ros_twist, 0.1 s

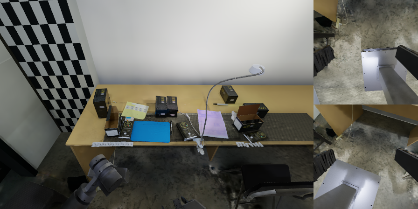R 275 -86 144, 58 22 -79, 37 -93 0, 96. L 379 202 146, 18 -1 -98, -7 -100 0, 96. Base. Camera 59 0 953, 75 -1 -66, 0 -100 1

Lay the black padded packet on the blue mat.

right_twist: {linear: {x: 0.000, y: 0.000, z: 0.000}, angular: {x: 0.00, y: 0.00, z: 0.00}}
right_gripper: {position: 0.096}
left_twist: {linear: {x: 0.000, y: 0.000, z: 0.000}, angular: {x: 0.00, y: 0.00, z: 0.00}}
left_gripper: {position: 0.096}
cmd_vel: {linear: {x: 0.051, y: -0.002}, angular: {z: 0.00}}
